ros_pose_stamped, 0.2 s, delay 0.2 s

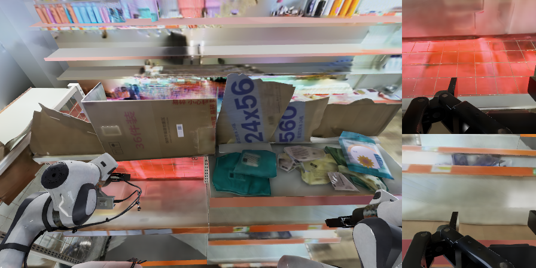R 168 -480 376, 27 2 -96, -7 100 0, 88. L 349 400 391, 49 -1 -87, 1 100 0, 88. Camera -57 33 1085, 70 0 -72, 0 -100 0
right_pose: {position: {x: 0.1682, y: -0.4797, z: 0.3760}, orientation: {x: -0.037, y: 0.990, z: 0.007, w: 0.134}}
right_gripper: {position: 0.0878}
left_pose: {position: {x: 0.3489, y: 0.4003, z: 0.3912}, orientation: {x: 0.004, y: 0.968, z: -0.003, w: 0.251}}
left_gripper: {position: 0.0878}

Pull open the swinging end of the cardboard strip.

right_pose: {position: {x: 0.1035, y: -0.5608, z: 0.3206}, orientation: {x: -0.023, y: 0.995, z: 0.008, w: 0.092}}
